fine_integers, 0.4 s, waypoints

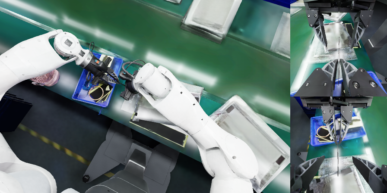R 377 202 135, 2 53 -85, 100 -4 0, 79. L 379 269 131, -2 -71 -71, -100 3 -1, 6. Camera 221 33 723, 24 12 -96, 42 -91 0
37724,20185,13548,-19447,-18731,-5561,7911,37930,26900,13066,17282,-17879,7206,628

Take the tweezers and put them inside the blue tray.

37617,19125,15156,-19455,-18726,-5558,7955,37934,26878,13072,17291,-17892,7204,0
